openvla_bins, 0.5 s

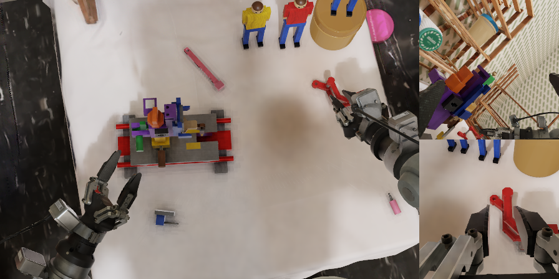R 254 -85 1337, -33 -49 81, 90 -41 12, 27. L -132 36 1129, 51 -86 -8, 41 33 -85, 100. Camera 1359, 0 -24 -97

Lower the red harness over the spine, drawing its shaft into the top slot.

134 128 131 126 133 133 66 128 128 128 128 128 128 252
